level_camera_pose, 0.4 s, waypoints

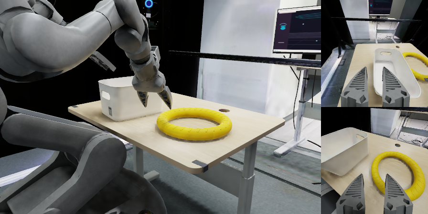R -9 255 892, 19 76 62, 96 0 -29, 84. L -228 155 1139, 61 66 43, 61 -4 -79, 60. Camera 353, 0 28 96, 100 0 0
R498564473519576562596500471084 L443539535561566543561496421060

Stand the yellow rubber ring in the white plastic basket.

R499566475519576562596500471085
